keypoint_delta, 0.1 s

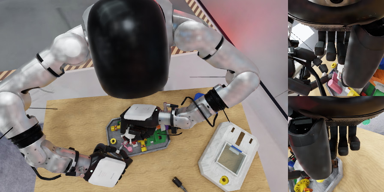R -93 666 69, 5 83 56, 89 21 -40, 11, tips 5 100 211, -9 155 198, -14 78 131, -32 80 122, -51 87 115. L -51 657 135, -14 97 -21, 84 1 -54, 42, tips -55 -83 192, -71 -178 185, -50 -79 119, -66 -79 108, -83 -84 96. Camera 895, 0 92 40, 100 0 0

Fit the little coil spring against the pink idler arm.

R502503496507500500487497509t500499500i500500500m500500500r500500500 L500500500482500512518500488t500500500i500499500r500500500l500500500
